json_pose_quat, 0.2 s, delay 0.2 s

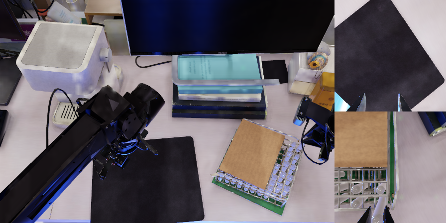R 404 -322 118, 18 41 -89, 90 -43 -2, 10. L 339 129 192, 26 15 -95, 84 -51 15, 29. Camera 3 -1 866, 54 4 -84, 2 -100 -4
{"right": {"position": [0.404, -0.322, 0.118], "rotation": [0.131, -0.823, -0.518, -0.192], "gripper": 0.010}, "left": {"position": [0.339, 0.129, 0.192], "rotation": [0.001, -0.856, -0.493, -0.154], "gripper": 0.029}}

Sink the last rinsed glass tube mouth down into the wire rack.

{"right": {"position": [0.405, -0.323, 0.090], "rotation": [0.131, -0.824, -0.518, -0.189], "gripper": 0.004}, "left": {"rotation": [0.000, -0.856, -0.493, -0.154]}}
